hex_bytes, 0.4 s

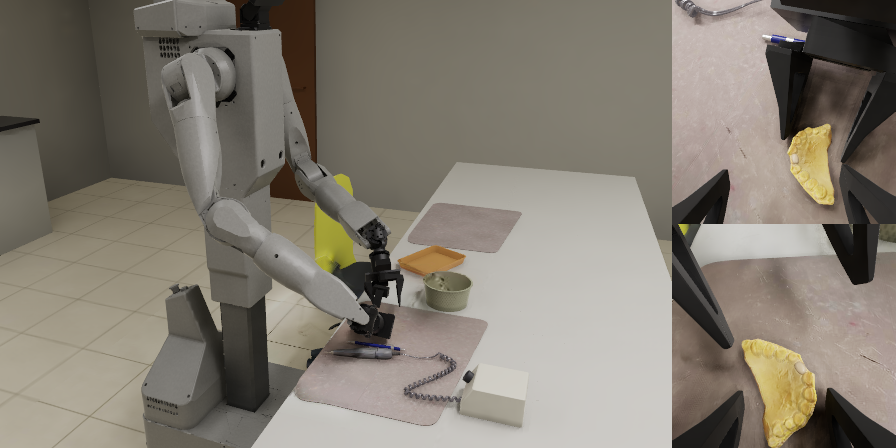R 126 867 1538, 27 53 81, 93 7 -35, 50. L 147 821 1578, 11 71 -70, -99 11 -5, 68. Base. Camera 884, 0 34 94, 100 0 0

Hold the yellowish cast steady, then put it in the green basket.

8008008007FE8047F899785681E8F190D86C90B663800800800
